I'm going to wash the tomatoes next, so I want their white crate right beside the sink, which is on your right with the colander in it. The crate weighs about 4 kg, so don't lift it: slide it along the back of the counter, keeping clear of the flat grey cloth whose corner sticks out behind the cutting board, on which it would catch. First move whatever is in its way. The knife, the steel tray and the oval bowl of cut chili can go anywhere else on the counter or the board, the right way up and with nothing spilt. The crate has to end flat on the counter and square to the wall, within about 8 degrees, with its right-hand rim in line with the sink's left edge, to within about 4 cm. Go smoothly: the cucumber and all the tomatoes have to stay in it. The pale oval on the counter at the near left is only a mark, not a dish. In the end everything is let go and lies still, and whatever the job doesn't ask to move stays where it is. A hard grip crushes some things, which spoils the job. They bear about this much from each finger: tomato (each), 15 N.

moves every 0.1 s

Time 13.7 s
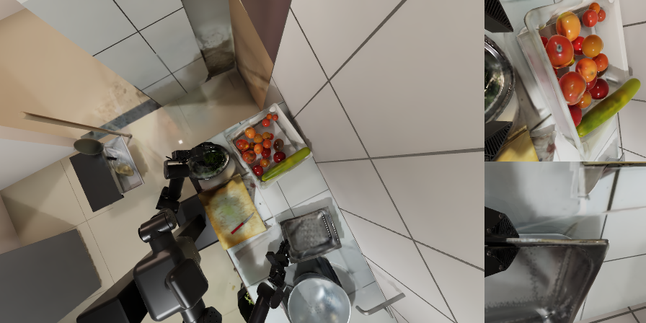C586 R567825140541572556576439522010e491749039 L459800282581559505508498400103e385793204

R501497500500500499491
R498492498
R495487497
R494483496
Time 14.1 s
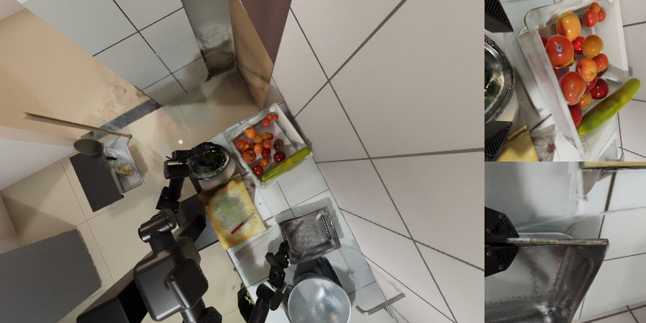C586 R565822139541572556576439522010e490747038 L459800282581559505508498400103e385793204

R495481496
R500485499
R504490501
R503493502
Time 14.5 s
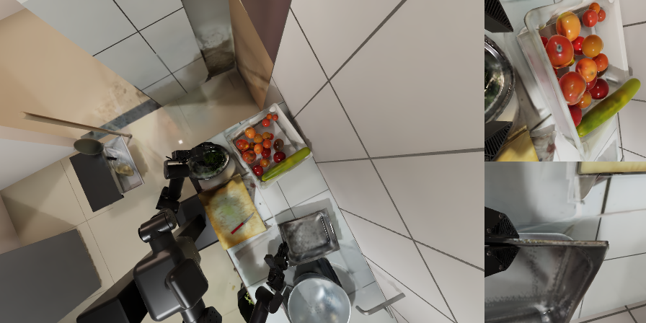C586 R564820138541572556577440523010e490744036 L459800282581559505508498400103e385793204

R503493502
R504494502
R504494501
R504495501
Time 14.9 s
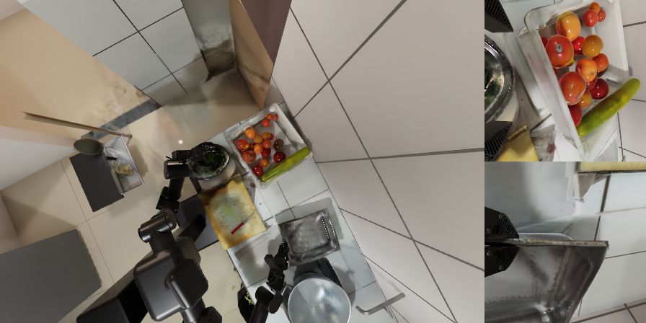C586 R564819138541572556576439522010e490744036 L459800282581559505508498400103e385793204

R502496501
R501498501
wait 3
R494499496
R487500492
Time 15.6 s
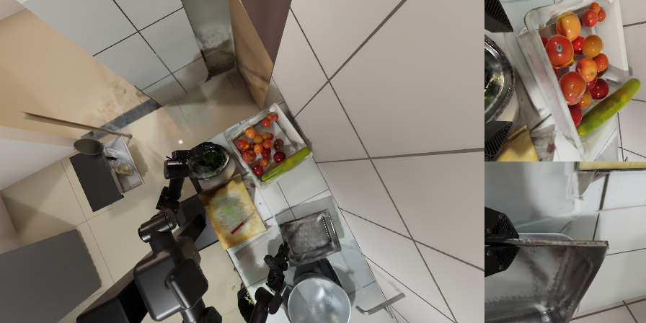C586 R564817138543571556575438522010e489742035 L459800282581559505508498400103e385793204

R472502484499498501491
R462504478499497502491
R457504474499497501491
R454505472499497501491
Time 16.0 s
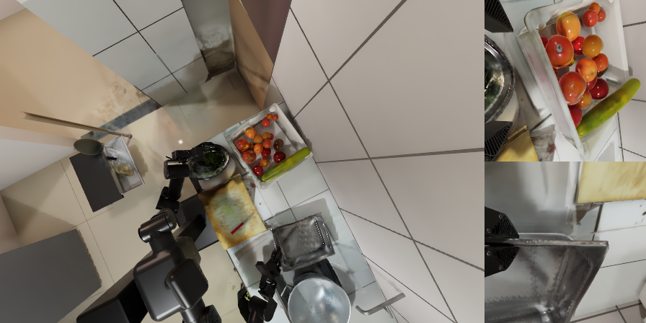C586 R550816130541570558574437523010e486728028 L459800282581559505508498400103e385793204

R451507471498497502491
R450507471498497502491
R451507471498497502491
R451507470498497503491
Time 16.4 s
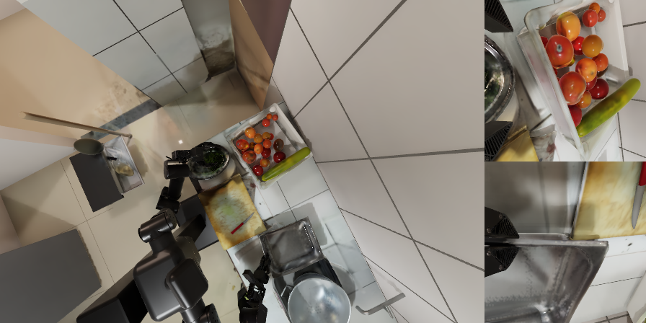C586 R532816120539570560573437527010e483710026 L459800282581559505508498400103e385793204

R451507469498497503491
R452506470499498502491
R452506470499498502491e501470510
R451506469498498502491e503473511
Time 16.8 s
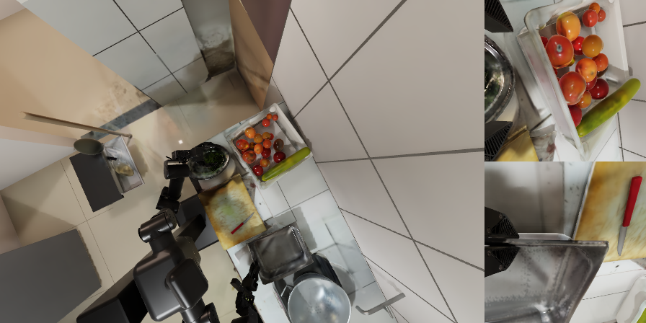C586 R515816110537569562571436529010e482697029 L459800282581559505508498400103e385793204

R450507468497498503491
R450506469498498503491
R453506470499498503491
R454507470498499503491
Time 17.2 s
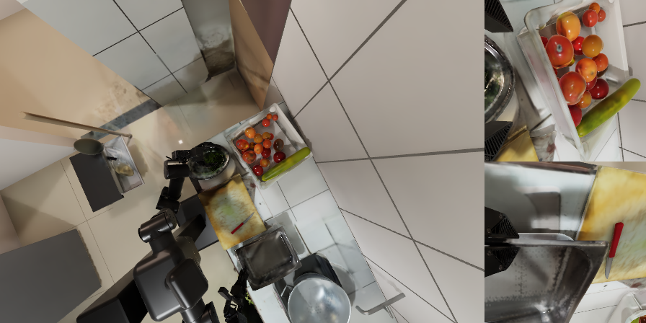C586 R497817100534570563570437533010e483691031 L459800282581559505508498400103e385793204

R466515477498500503491
R476521484
R488520491
R493517494
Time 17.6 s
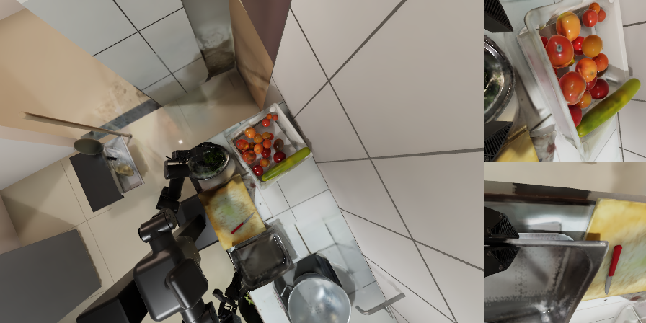C586 R490823096533571563571438533010e483695030 L459800282581559505508498400103e385793204

R496510496
R496506496
R496504495
R496504495
R495504495
R495504495
